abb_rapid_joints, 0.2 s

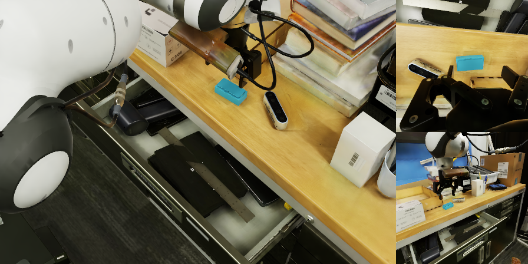R joints 0 22 12 -92 -5 116 6, 667 116 415, 2 3 -100, -11 99 3, 88. Camera 174 -367 1168, 38 44 -81, 76 -65 0
MoveAbsJ [-0.1,22.4,11.7,-91.6,-5.1,116.4,6.0], vmax, fine, tool0;
g_MoveTo 87.6;

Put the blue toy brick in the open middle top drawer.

MoveAbsJ [0.6,26.8,11.1,-85.1,-6.8,112.6,5.8], vmax, fine, tool0;
g_MoveTo 87.7;
